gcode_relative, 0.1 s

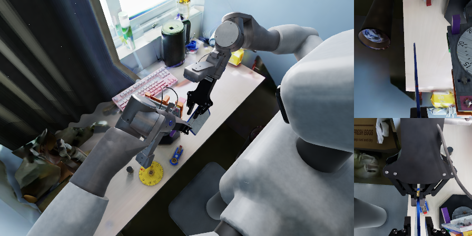R 291 -16 279, -12 63 -77, 99 10 -8, 18. L 287 22 256, 0 -59 -81, 99 9 -7, 4. Camera 91 256 798, 37 -36 -85, -69 -72 0

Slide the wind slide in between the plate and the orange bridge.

T1 G91 G1 X0.0 Y1.1 Z-1.1 A0.0 B0.0 C0.0 S18.1
T2 G91 G1 X0.0 Y0.0 Z0.0 A0.0 B0.0 C0.0 S0.0
